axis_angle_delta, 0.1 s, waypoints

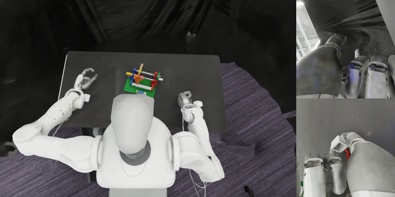R 375 -343 44, 60 -54 -59, -67 -74 1, 27, tips -38 -82 196, -37 -117 196, -17 -77 100, 3 -78 93, 23 -84 83. L 490 276 185, 52 -84 -18, 77 55 -34, 39, tips -47 71 199, -45 119 199, -20 75 101, 1 77 96, 18 80 85. Camera -9 -42 1240, 30 -2 -95, -2 -100 1

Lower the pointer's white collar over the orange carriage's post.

right position: 0.1 -0.4 0.6; rotation: -0.98 -0.17 0.12 3.9; gripper: 0.1; thumb: 0.0 0.0 0.0; index: 0.0 0.0 0.0
left position: 0.0 -0.1 0.0; rotation: 0.23 -0.30 -0.93 0.3; gripper: 4.2; thumb: 0.0 0.0 0.0; index: 0.0 0.0 0.0; ring: 0.0 0.0 0.0; little: 0.0 0.0 0.0
